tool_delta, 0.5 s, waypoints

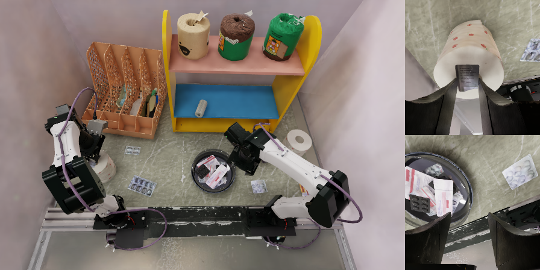R 185 820 349, 10 97 24, 86 3 -50, 58. L -405 820 381, 5 99 15, 96 0 -26, 31. Camera 944, 4 85 52, 100 -4 0

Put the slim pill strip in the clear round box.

R529570507501505485501 L500500500500500500491
